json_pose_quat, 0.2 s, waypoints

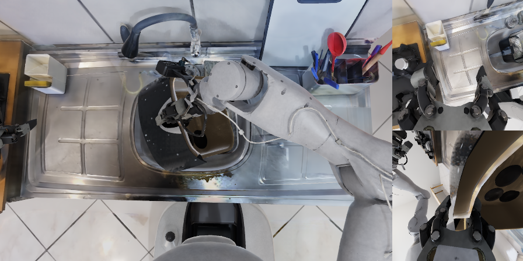R 399 129 260, -23 74 -63, 20 -60 -77, 33. L 406 522 269, 64 -18 -74, -26 -97 0, 89. Camera 296 -12 972, 11 8 -99, 1 -100 -8
{"right": {"position": [0.399, 0.129, 0.260], "rotation": [0.425, -0.892, -0.142, 0.062], "gripper": 0.033}, "left": {"position": [0.406, 0.522, 0.269], "rotation": [0.048, 0.926, -0.122, 0.354], "gripper": 0.089}}

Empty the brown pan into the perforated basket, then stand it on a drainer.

{"right": {"position": [0.410, 0.159, 0.275], "rotation": [0.508, -0.858, -0.070, 0.040], "gripper": 0.000}, "left": {"gripper": 0.090}}
